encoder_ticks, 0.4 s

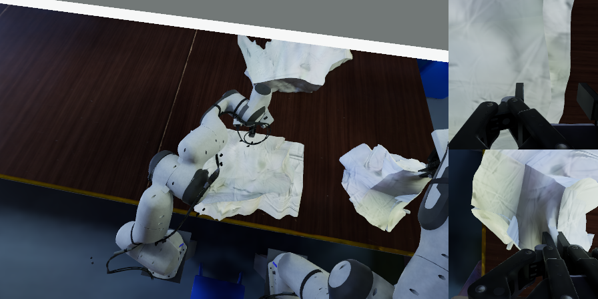R joints -20 -12 -10 -87 -2 75 52, 380 -550 585, 0 0 -100, 99 11 0, 9. L joints -18 37 -11 -78 7 113 57, 644 -18 194, -2 1 -100, 100 3 -2, 63. Camera 82 29 1218, 38 7 -92, 18 -98 0
1820,1912,1929,1062,2023,2899,2637,9,1838,2474,1923,1164,2128,3334,2694,63

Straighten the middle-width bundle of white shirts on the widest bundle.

1820,1912,1929,1062,2023,2899,2638,0,1836,2496,1925,1171,2133,3357,2694,63
